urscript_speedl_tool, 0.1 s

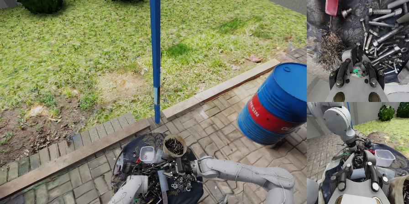R 58 922 229, -99 12 -5, -4 7 100, 23. L -93 1103 191, -7 99 16, 100 7 0, 2. Camera 1115, 0 79 61, 100 0 0

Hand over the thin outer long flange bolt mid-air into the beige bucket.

speedl(in_tool([0.000, 0.000, 0.000, 0.00, 0.00, 0.00]), a=5) # right
rq_move(207) # right
speedl(in_tool([0.032, 0.031, -0.123, -0.52, 0.69, 0.54]), a=5) # left
rq_move(255) # left
